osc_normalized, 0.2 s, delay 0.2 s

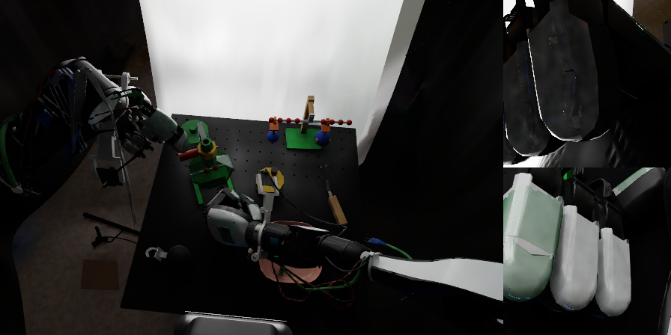R 476 37 10, 56 6 -83, 11 -99 0, 0, tips 39 84 66, 39 59 69, 24 75 5, 40 72 -8, 55 71 -20. L 483 134 221, 13 -82 -56, 62 50 -60, 23, tips 19 -96 80, 18 -47 82, 14 -73 18, 31 -74 7, 48 -74 -3. Camera 138 -16 740, 51 3 -86, 7 -100 1

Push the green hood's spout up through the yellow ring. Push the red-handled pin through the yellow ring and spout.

[0.047, -0.001, -0.004, 0.000, 0.000, 0.000, 1.00, 0.000, 0.000, 0.000, 0.000, 0.000, 0.000, 0.000, 0.000, 0.000, 0.000, 0.000, 0.000, 0.000, 0.000, 0.000, 0.000, 0.000, 0.000, 0.000, 0.000, 0.000, 0.41, 0.000, 0.000, 0.000, 0.000, 0.000, 0.000, 0.000, 0.000, 0.000, 0.000, 0.000, 0.000, 0.000, 0.000, 0.000]
